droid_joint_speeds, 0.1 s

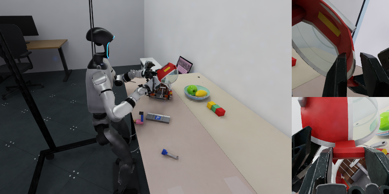R joints -27 -52 29 -28 88 -5 -13, 332 -56 185, 81 58 6, 48 -60 -64, 36. L joints -36 23 -11 -10 -56 22 -24, 336 -21 226, 49 -81 31, -86 -40 30, 17. Camera 69 -845 587, 20 83 -53, 97 -23 0

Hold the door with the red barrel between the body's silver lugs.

[0.00, 0.00, 0.00, 0.00, 0.00, 0.00, 0.00, 1.00, -0.10, -0.07, -0.04, 0.08, 0.04, -0.01, 0.03, 0.79]
